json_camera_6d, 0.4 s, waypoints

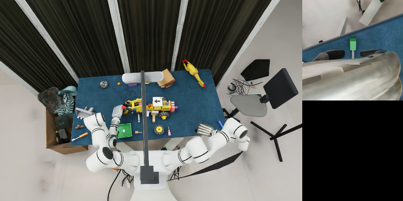R 376 226 1328, 6 28 96, -96 -24 13, 31, tips -6 89 124, -20 116 148, -18 82 83, -33 77 73, -53 77 67. L -173 80 1382, 71 -1 70, -28 -92 28, 8, tips -6 98 129, 14 106 155, 19 77 104, 39 77 99, 54 76 80. Camera 1356, 0 -45 -89
{"right": {"position": [0.376, 0.226, 1.328], "rotation": [-0.268, 0.928, -0.258, -0.961, -0.241, 0.134], "gripper": 0.031, "thumb": [-0.006, 0.089, 0.124], "index": [-0.020, 0.116, 0.148], "middle": [-0.018, 0.082, 0.083], "ring": [-0.033, 0.077, 0.073], "little": [-0.053, 0.077, 0.067]}, "left": {"position": [-0.173, 0.080, 1.382], "rotation": [-0.645, 0.396, 0.653, -0.283, -0.918, 0.278], "gripper": 0.008, "thumb": [-0.006, 0.098, 0.129], "index": [0.014, 0.106, 0.155], "middle": [0.019, 0.077, 0.104], "ring": [0.039, 0.077, 0.099], "little": [0.054, 0.076, 0.080]}}

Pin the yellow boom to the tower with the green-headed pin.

{"right": {"position": [0.375, 0.226, 1.328], "rotation": [-0.268, 0.928, -0.257, -0.961, -0.241, 0.133], "gripper": 0.037, "thumb": [-0.006, 0.089, 0.124], "index": [-0.020, 0.116, 0.148], "middle": [-0.018, 0.082, 0.083], "ring": [-0.033, 0.077, 0.073], "little": [-0.053, 0.077, 0.067]}, "left": {"position": [-0.173, 0.086, 1.385], "rotation": [-0.645, 0.396, 0.653, -0.282, -0.918, 0.279], "gripper": 0.000, "thumb": [-0.006, 0.098, 0.129], "index": [0.014, 0.106, 0.155], "middle": [0.019, 0.077, 0.104], "ring": [0.039, 0.077, 0.099], "little": [0.054, 0.076, 0.080]}}
